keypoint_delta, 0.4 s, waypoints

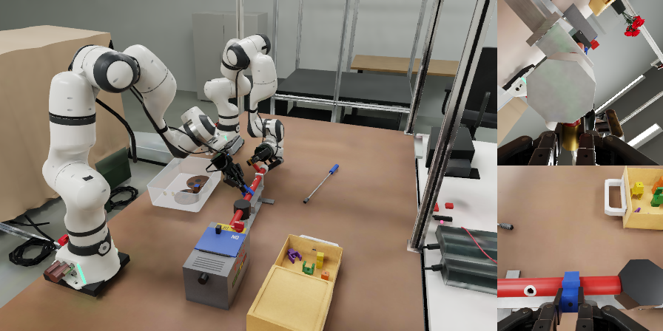R -20 738 1198, 59 78 -19, -29 -1 -96, 22. L 13 716 1380, -40 -13 -91, 73 -65 -23, 21. Camera 890, 0 47 88, 100 0 0

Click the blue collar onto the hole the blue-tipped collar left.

R503504498492501478505501520 L500500500485513505516486495
